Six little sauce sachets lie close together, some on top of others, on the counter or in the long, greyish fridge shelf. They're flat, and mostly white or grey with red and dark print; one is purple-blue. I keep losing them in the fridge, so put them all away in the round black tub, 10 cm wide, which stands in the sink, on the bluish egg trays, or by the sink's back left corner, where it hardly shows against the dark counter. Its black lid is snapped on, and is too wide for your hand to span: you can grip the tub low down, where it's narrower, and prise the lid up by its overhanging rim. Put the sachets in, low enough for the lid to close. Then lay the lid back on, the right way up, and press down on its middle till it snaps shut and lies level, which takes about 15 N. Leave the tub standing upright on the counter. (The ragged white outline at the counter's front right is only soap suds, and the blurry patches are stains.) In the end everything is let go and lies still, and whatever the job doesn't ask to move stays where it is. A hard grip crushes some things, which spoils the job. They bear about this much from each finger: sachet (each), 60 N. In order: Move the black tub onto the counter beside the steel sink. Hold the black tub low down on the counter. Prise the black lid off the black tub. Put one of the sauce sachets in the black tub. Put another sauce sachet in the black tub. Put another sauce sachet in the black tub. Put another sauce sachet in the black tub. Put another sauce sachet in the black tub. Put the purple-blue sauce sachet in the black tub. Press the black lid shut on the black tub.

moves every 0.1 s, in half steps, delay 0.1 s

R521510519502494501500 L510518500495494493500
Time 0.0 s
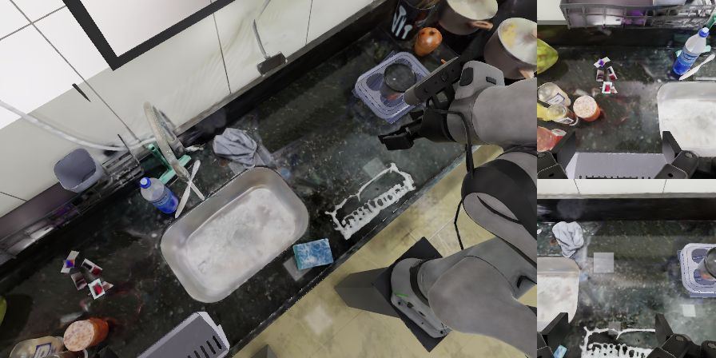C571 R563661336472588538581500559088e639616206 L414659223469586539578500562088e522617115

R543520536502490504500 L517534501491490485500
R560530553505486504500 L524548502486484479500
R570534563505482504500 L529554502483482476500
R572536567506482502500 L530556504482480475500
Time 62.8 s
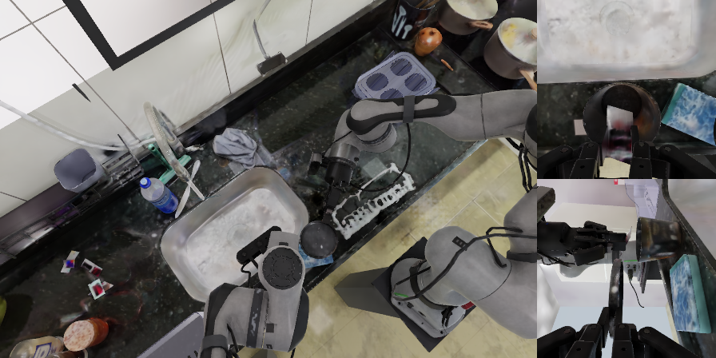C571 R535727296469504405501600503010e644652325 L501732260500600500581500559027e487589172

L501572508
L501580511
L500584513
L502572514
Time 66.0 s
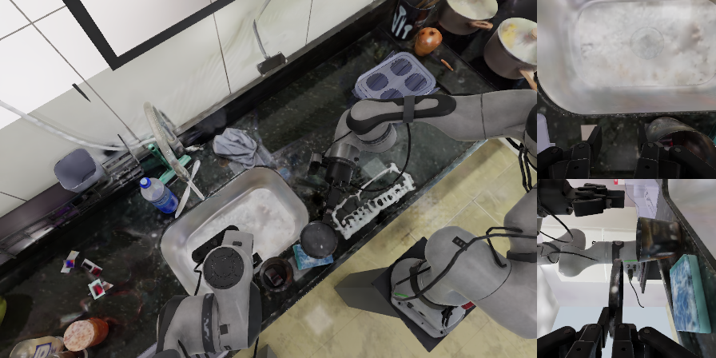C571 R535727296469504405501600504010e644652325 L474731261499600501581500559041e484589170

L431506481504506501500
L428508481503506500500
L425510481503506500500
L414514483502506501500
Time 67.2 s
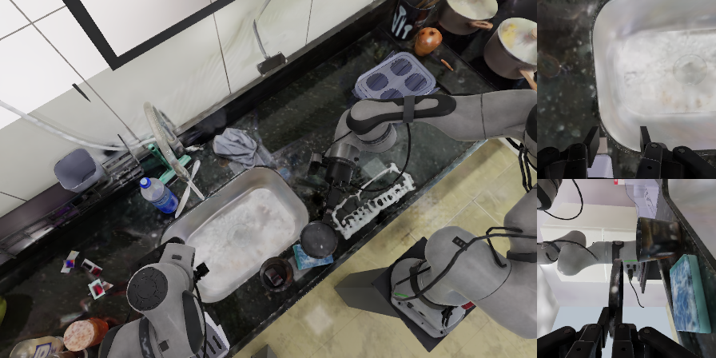C571 R535727296469504405501600503010e644652325 L440734256496600505582500557046e476589174

L430512495500506500500
L427514495500506500500
L421514496500506500500
L411516496502506501500
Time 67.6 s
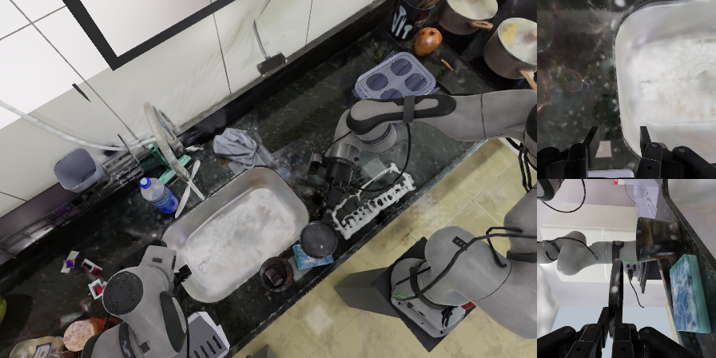C571 R535727296469504405501600503010e644652325 L429735255496600506583500556046e473590177

L430514495
L427516495500506500506
L424516496500506500506
L411516496501506498500
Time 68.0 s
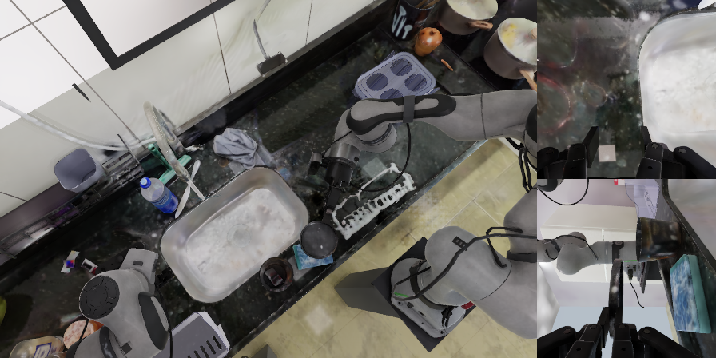C571 R535727296469504405501600503010e644652325 L417737254495600506583501555049e468591180

L430514498
L427516495
L424518499503504500500
L414518498
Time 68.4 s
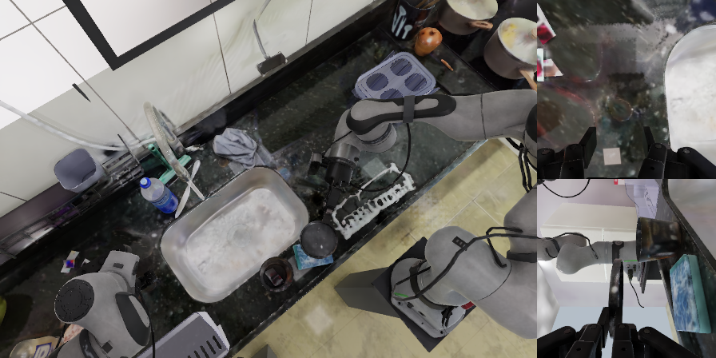C571 R535727296469504405501600503010e644652325 L405738253494600507584501554052e464593183

L433516498
L430518498
L424518499
L413520497
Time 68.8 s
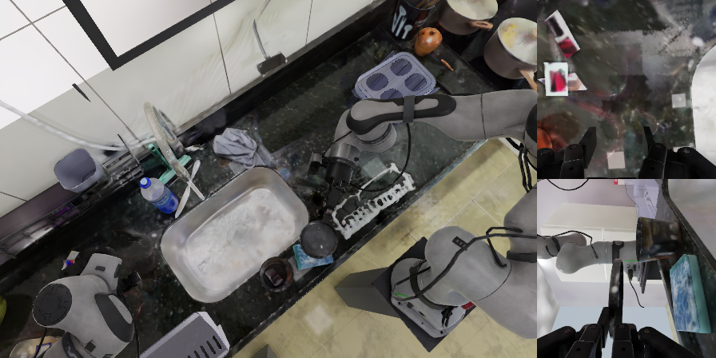C571 R535727296469504405501600503010e644652325 L394740252493599508584502554052e459595187

L430518498
L428520497
L430522498
L428520497501504496500
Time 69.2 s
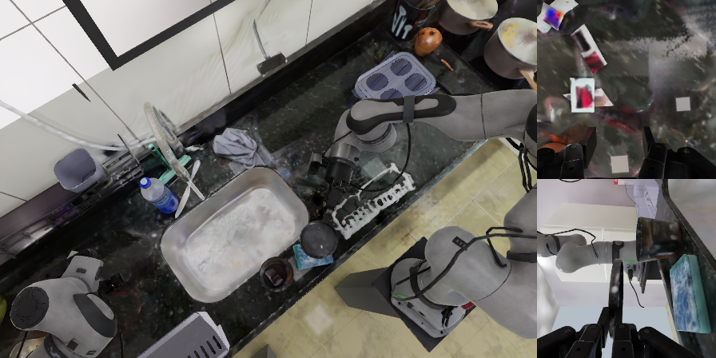C571 R535727296469504405501600503010e644652325 L382742251492599508584502554052e453598190

L437518496499504494500
L448524497499502494500
L463528501499502492500
L475528503499502492500
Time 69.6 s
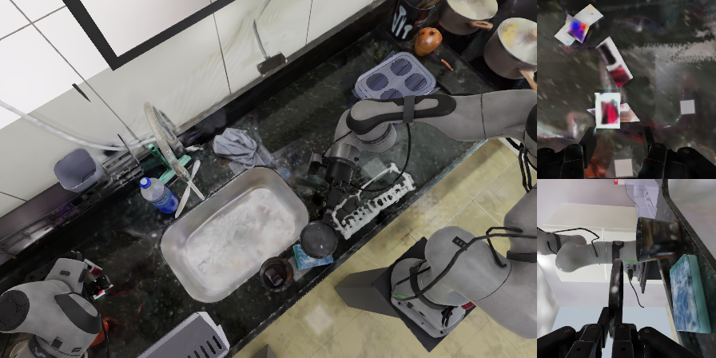C571 R535727296469504405501600503010e644652325 L372744250491599509584503554052e447602192

L483526505501502493500
L489522504501502493500
L492518504499504494500
L492516504499504494500
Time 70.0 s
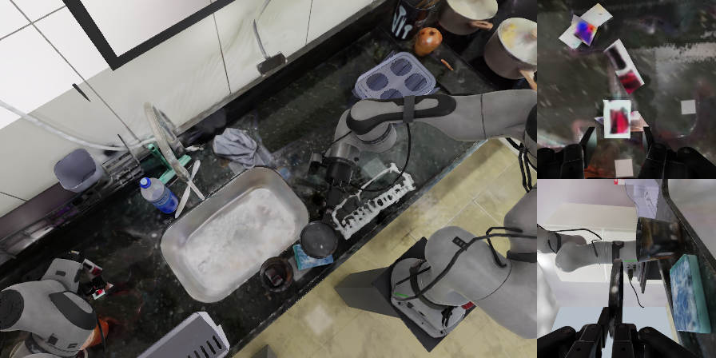C571 R535727296469504405501600503010e644652325 L368748250492599508584502554052e444605194

L492514504501502496500
L490514503501502496500
L495512503501502496500
L498508503502502494500
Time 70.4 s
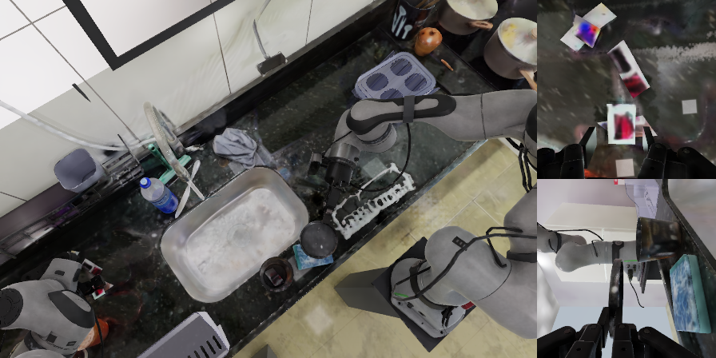C571 R535727296469504405501600503010e644652325 L366750250492599508584502554052e442606195

L502504504502502494500
L505502504502502494500
L505500504
L508500503
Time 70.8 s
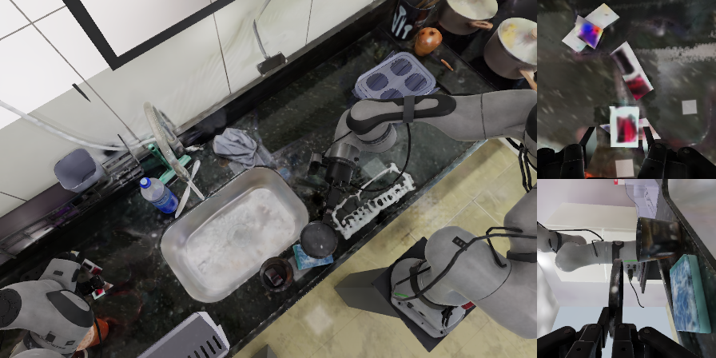C571 R535727296469504405501600503010e644652325 L365751250492599508584502554052e441607196

L506502502
L504502501
L503500500
hold
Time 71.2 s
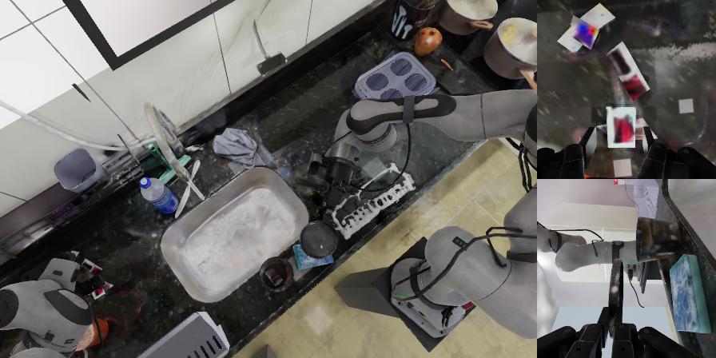C571 R535727296469504405501600503010e644652325 L366751251494599509585500553052e441607196

hold
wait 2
L500508500
L500514500
L499520502
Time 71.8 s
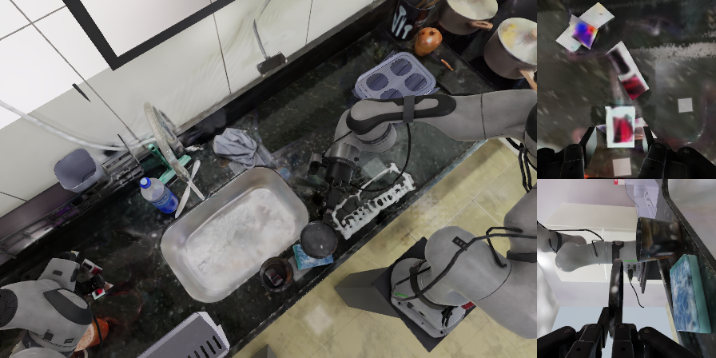C571 R535727296469504405501600503010e644652325 L366751251495600509585500553052e441607196

L498522503
L493524505
L492522507
L491520505
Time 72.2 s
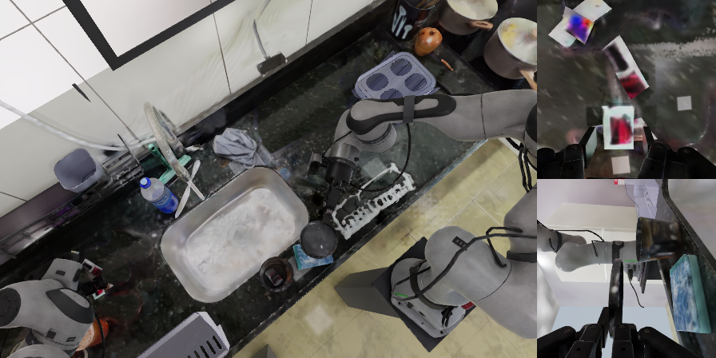C571 R535727296469504405501600503010e644652325 L367754250496600508585499553052e440609197

L491512505
L491508505
L491504505
L491502505
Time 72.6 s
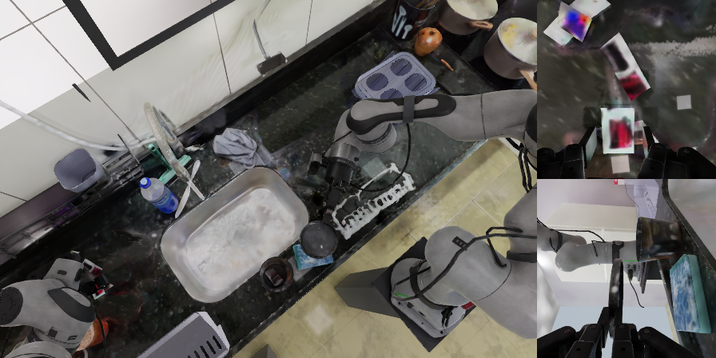C571 R535727296469504405501600503010e644652325 L367756251497600508585498553052e439610198

L491500505
L493500505
L495502503
hold
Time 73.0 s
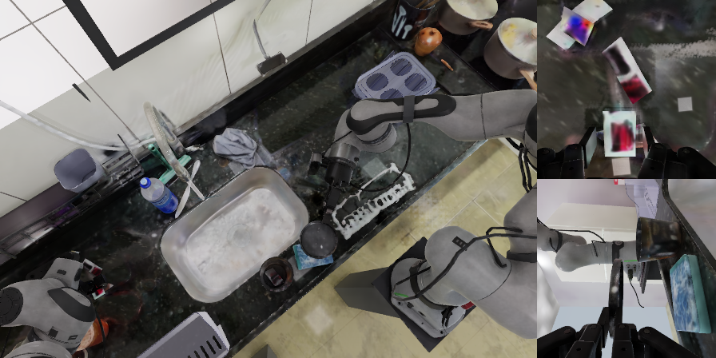C571 R535727296469504405501600503010e644652325 L366756251496600508585499553052e438610198

hold
hold
hold
L504498498
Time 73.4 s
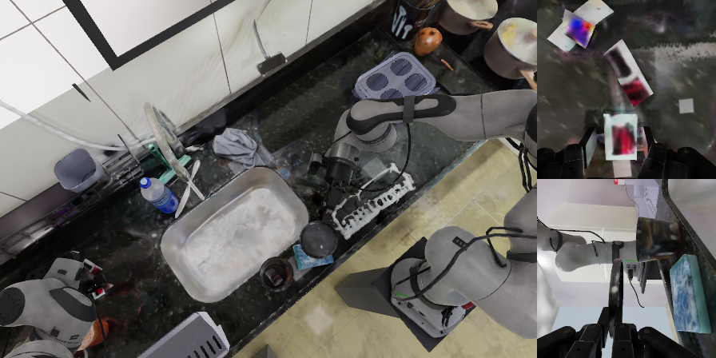C571 R535727296469504405501600503010e644652325 L365756251495599509585500553052e438610198

L504498498
L504498498
L502498497
L502498497
L502498497
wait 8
L503496500500500500460
L503498500500502500460
L500498500500502500460
L500500500500500500460
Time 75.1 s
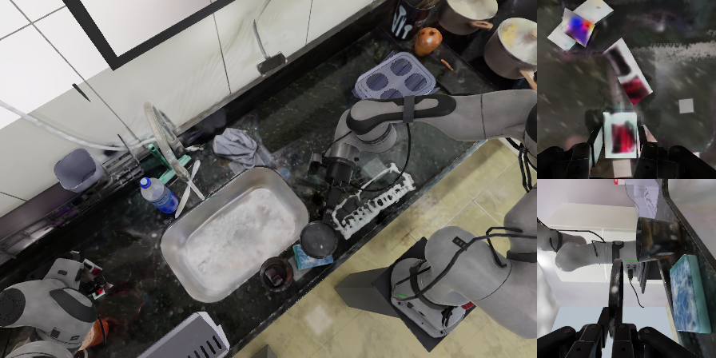C571 R535727296469504405501600503010e644652325 L366756251495599509585500553037e438610198

L500500500500500500466
L500500500500500500467
L500500500500500500467
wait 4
L507468498
L511436496
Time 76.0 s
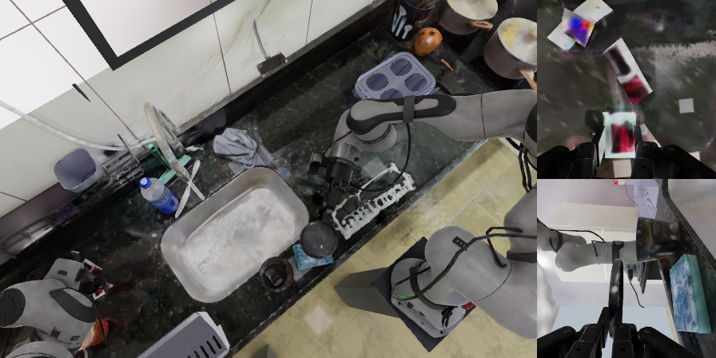C571 R535727296469504405501600503010e644652325 L366756251495599509585500553032e439609197

L541430497
L571434498
L597450498
L582470496494498498490
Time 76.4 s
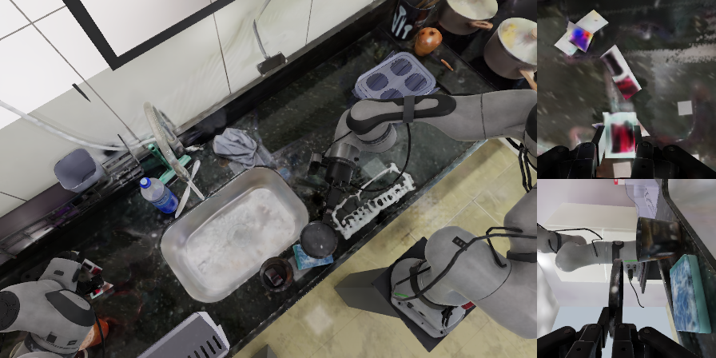C571 R535727296469504405501600503010e644652325 L369747252494599511586500552032e444605194

L583476495494498498490
L583478495494496498490
L589476497494496501490
L571480498496496502490
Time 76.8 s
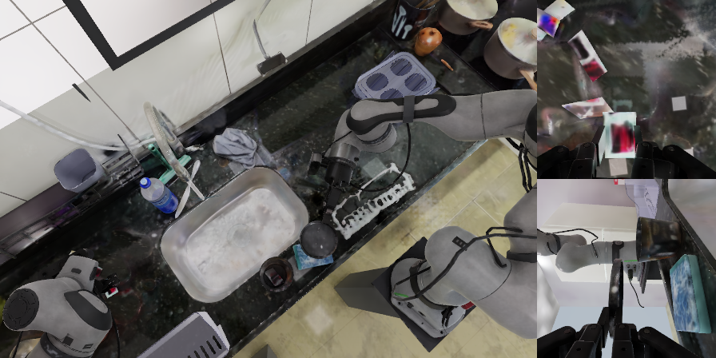C571 R535727296469504405501600503010e644652325 L382744253495599510586499551032e451600191

L574478500496504502490
L577478500496512502490
L586480502496516502490
L570482502498512503490
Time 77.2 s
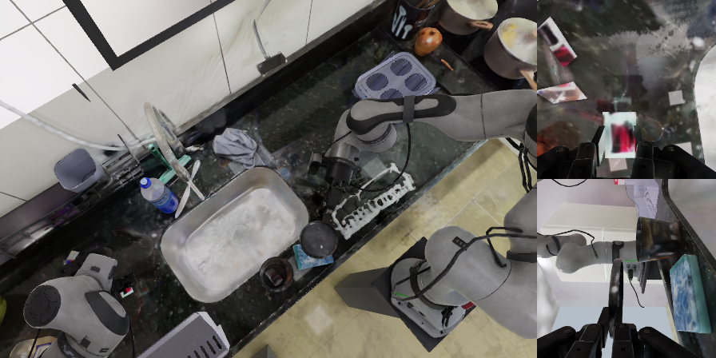C571 R535727296469504405501600503010e644652325 L394742253497600509588499547032e457596188

L573482505496516505490
L576482504496520505490
L586482507496522505490
L569484506498518503490
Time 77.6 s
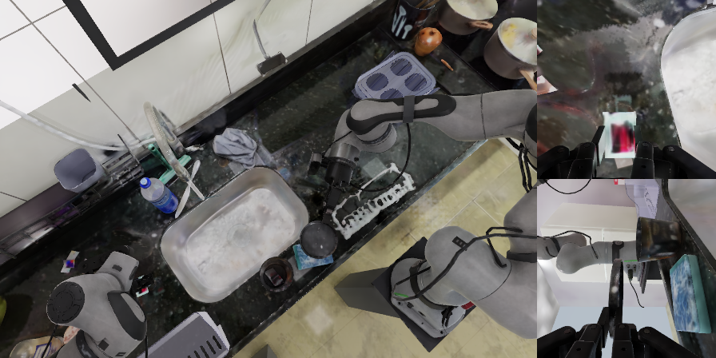C571 R535727296469504405501600503010e644652325 L406740254497600508593499537032e462594185

L572482506498518503490
L575482506498522503490
L585480506498526503490
L567482505498520503490
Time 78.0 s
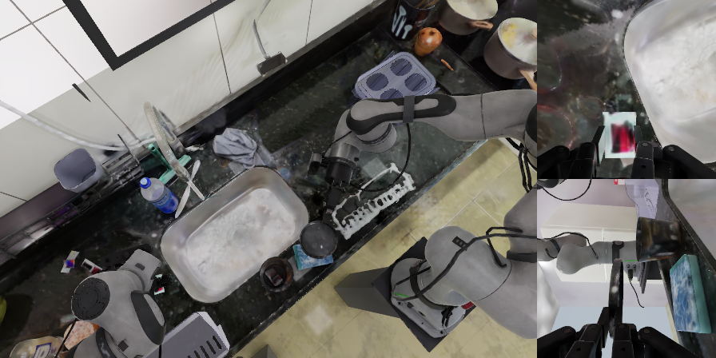C571 R535727296469504405501600503010e644652325 L418739255498600508596500527032e467592181

L570482505498522503490
L573482505496526502490
L585480506496528502490
L567482505496524502490
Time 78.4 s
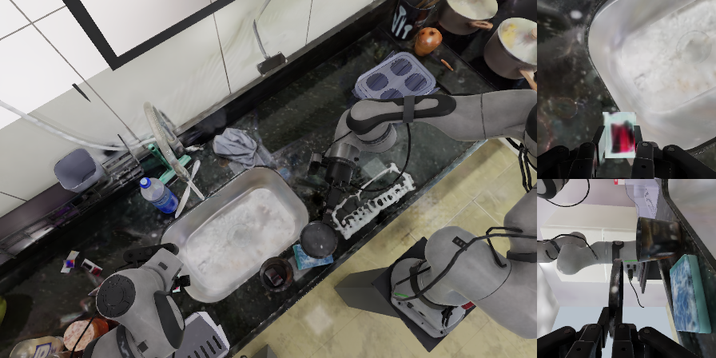C571 R535727296469504405501600503010e644652325 L430737256498600507599500515032e472590178

L572480503496524502490
L576480504493526502490
L586478504493528502490
L570480505494524501490
